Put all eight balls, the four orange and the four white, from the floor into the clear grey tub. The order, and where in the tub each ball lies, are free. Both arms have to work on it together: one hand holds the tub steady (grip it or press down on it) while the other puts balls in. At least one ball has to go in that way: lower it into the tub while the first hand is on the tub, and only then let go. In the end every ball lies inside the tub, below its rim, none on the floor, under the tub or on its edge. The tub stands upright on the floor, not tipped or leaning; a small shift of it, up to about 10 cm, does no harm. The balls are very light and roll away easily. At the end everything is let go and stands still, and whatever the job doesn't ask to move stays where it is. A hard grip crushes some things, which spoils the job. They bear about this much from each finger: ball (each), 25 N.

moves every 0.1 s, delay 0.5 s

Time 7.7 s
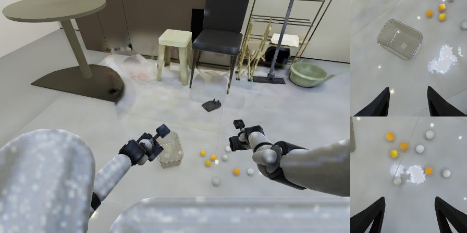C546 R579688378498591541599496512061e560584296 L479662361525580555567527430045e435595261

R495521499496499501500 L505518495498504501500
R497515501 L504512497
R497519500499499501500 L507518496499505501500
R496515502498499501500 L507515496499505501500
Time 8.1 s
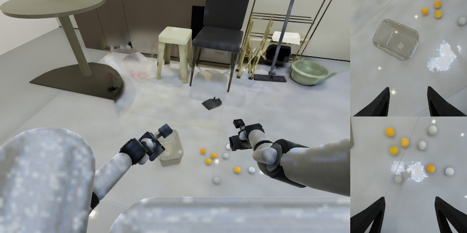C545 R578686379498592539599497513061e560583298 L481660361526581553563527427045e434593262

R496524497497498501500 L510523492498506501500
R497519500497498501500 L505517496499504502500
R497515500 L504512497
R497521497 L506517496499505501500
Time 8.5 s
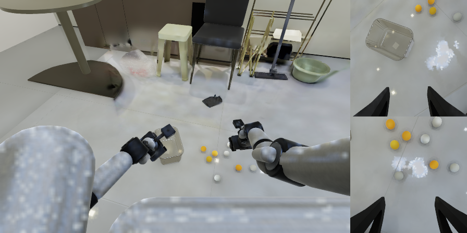C546 R579687378497594535599498514061e563584298 L486660358527582550560526424045e436594261

R497518499498499500500 L506514496499505501500
R496526496497498501500 L510523493498506501500
R497520498496499501500 L506517496499504501500
R498514499 L504512498
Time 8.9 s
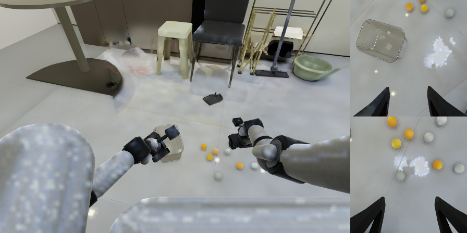C546 R578687379495594532599500514061e561584300 L488660357530583547554525420045e433593265

R498518500499499500500 L506518496499505502500
R497516501498499501500 L506515495499505502500
R495523499498498501500 L509523493498506501500
R496518501498498501500 L504518495499504501500
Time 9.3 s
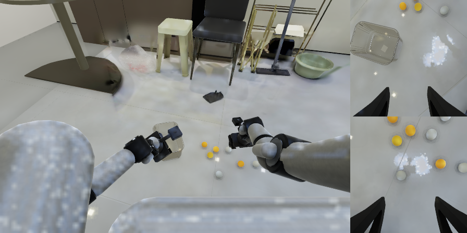C546 R572682377494595530599501515061e556579299 L486654354532584544549525417045e427587264

R497512501 L504511497
R498518498 L507519495499505502500
R498516499497499500500 L507515496499504502500
R496524498497499501500 L509523493498506501500
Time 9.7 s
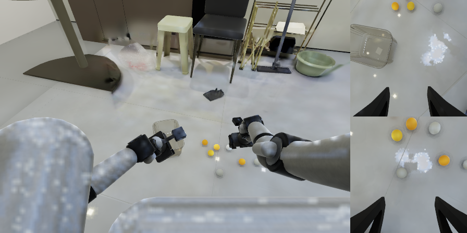C546 R575688374494596527599502515061e560585297 L492660349533585540543524413045e430592263

R497518501497499501500 L506517496499504501500
R497514499 L504512498499503501500
R496519497 L507518496499505501500
R496516500498499501500 L506515496499504501500
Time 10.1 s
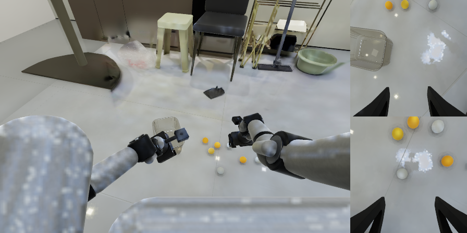C547 R574685373493597525599503515061e558583297 L494657347534587537538524410045e427589264

R496524499496498501500 L509524492498506501500
R497519501497498501500 L507519495499505501500
R496525500497499501500 L511524493498507502500
R495529498 L513530492498508502500
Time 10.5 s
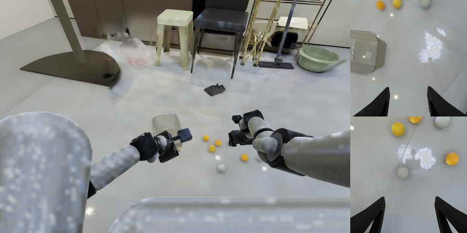C546 R573685378492597523599504516061e558583303 L496657350535587535535523409045e428590269

R495523500497499501500 L508524494499505501500
R497515500497499501500 L503515498
R498518503497499500500 L508518496499505501500
R497526498498498501500 L512528492497508502500
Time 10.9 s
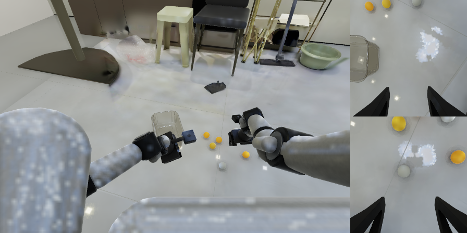C546 R574681375490598520598506518061e560580301 L502653344536588531528521406045e430585268

R495523500496499502500 L509523494498506502500
R498515501497500501500 L504513499
R498519502497500501500 L507518497500505501500
R496524501 L513529491498508502500
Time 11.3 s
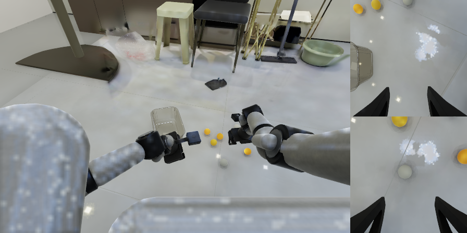C546 R577676376490598517598507518061e563576303 L508649344536589527522520405045e434581271

R496523500496499501500 L511524492498506501500
R497515500497499501500 L505513499
R497519501497499501500 L507518498499504501500
R497524500 L512528492498508502500
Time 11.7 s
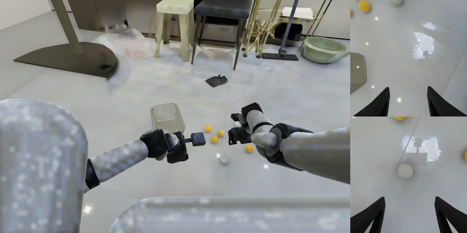C547 R575678372489598514598509518061e561579300 L510650339537590522514519403045e432583273

R497522499497499500500 L510523493498506502500
R497514500497499501500 L506514497499503501500
R497516502497499501500 L506517498500504501500
R498519501 L511521494499506501500
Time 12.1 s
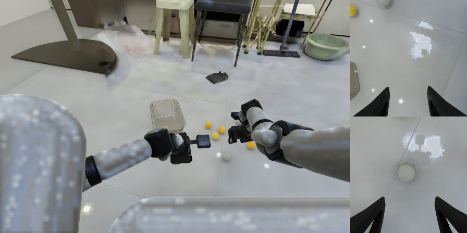C546 R569676374487599511598511518061e555578303 L508649339537591518507517402045e427581277

R498524498496499500500 L513524492498507501500
R497517499 L508516496499504500500
R497512501 L504514499500503501500
R498506503 L505514497499503501500
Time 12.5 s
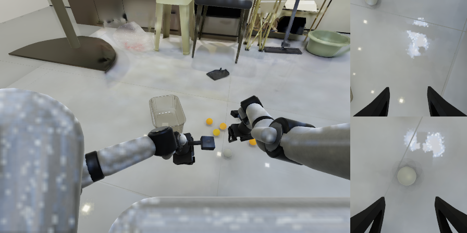C546 R573673375486599508597512519061e561576304 L516647336535592514501514401045e433579278

R498506501 L506513496499504501500
R497506498 L505510498500503501500
R497506498 L504509498500503500500
R497505498498499501500 L504508498
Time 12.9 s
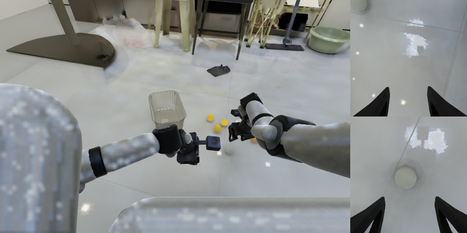C546 R571671376486599505597513519061e559574307 L518645336536593510494513401045e433577282

R497505498 L504508498499502501500
R499506499 L504510497499503501500
R499505498 L503506499
R499504498 L500505500
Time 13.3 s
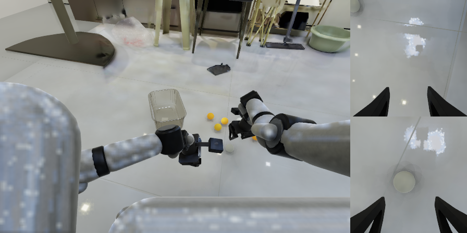C545 R574668379486599506597513518061e561572310 L523645337536593507489512401045e436576287

R499502498 L500503499
R499502498 L500502499
R499502498
R499502497
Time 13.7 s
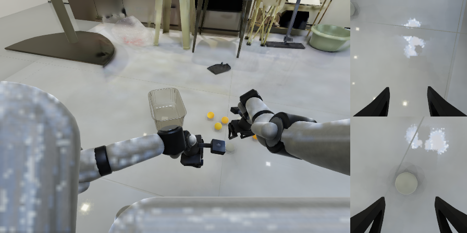C545 R573667380485599505597514519061e561571310 L524645337536593506487511401045e437575288

R500502498
hold
hold
hold
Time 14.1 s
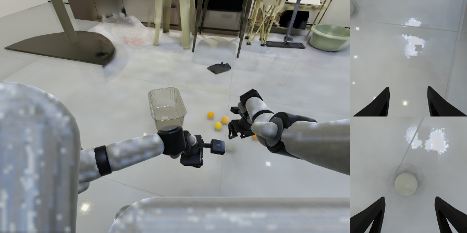C546 R571668376485599505597514519061e559573307 L522646333535593506488511401045e435577284

R503501501501501499500e501503499
R510503503503502498500e504508496
R520505506506504497500e508516491
R534508506508506495500e512521487
